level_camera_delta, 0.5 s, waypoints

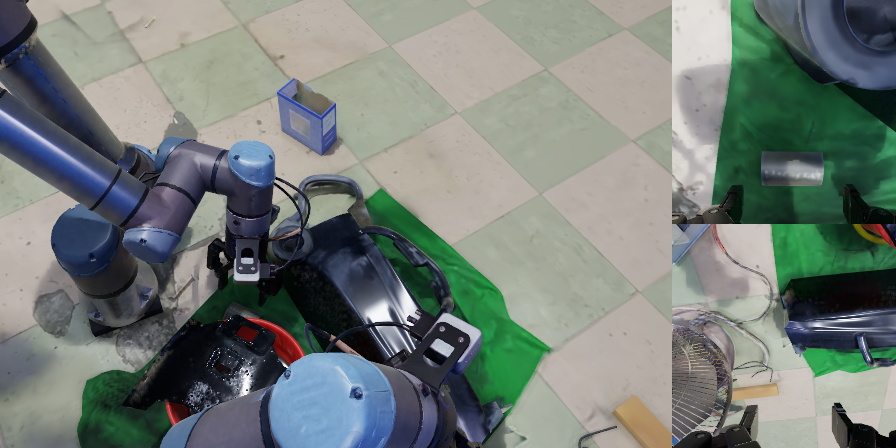R 131 680 191, 46 86 22, -41 -1 91, 62. L -177 1049 531, -14 94 -32, 91 0 -42, 80. Camera 1121, 0 83 55, 100 0 0

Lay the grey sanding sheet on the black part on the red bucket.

R500500500500500500466 L497524491500500500501
